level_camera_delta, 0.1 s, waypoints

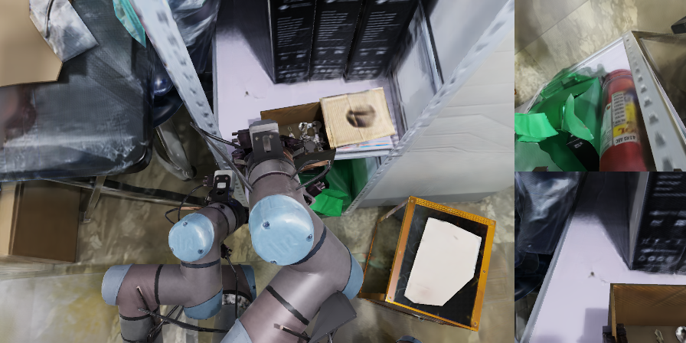R -28 688 275, -9 71 69, 99 -2 15, 4. L -86 945 207, 25 88 41, -86 1 52, 87. Camera 1555, -6 96 29, 100 6 0

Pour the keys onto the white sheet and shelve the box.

R521534415484509490496
